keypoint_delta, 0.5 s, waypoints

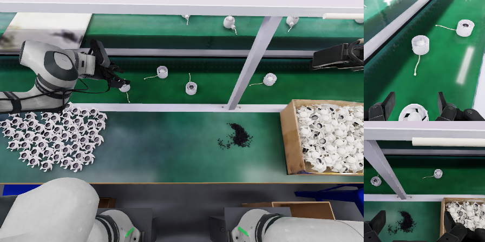R 330 304 278, 0 86 52, 100 1 -2, 89. L -235 656 522, 63 71 32, 45 0 -89, 69. Camera 720, 2 90 43, 100 -2 0

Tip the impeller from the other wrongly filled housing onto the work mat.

R500500500496500500505500500 L565496489509490487512492502
